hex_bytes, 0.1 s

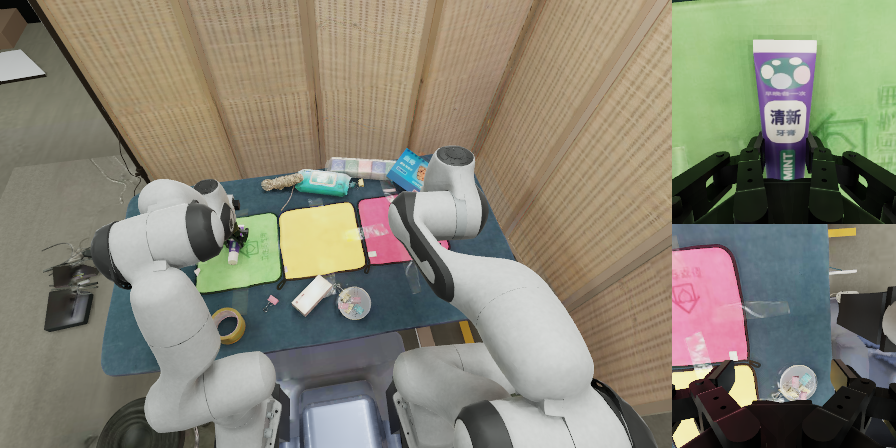R 214 846 485, -1 100 -1, 6 -1 -100, 85. L -382 1132 649, 0 100 0, 100 0 7, 32. Camera 1153, -2 84 54, 100 2 0

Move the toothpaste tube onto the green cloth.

8008008008008008000008057F1800800800800FFC
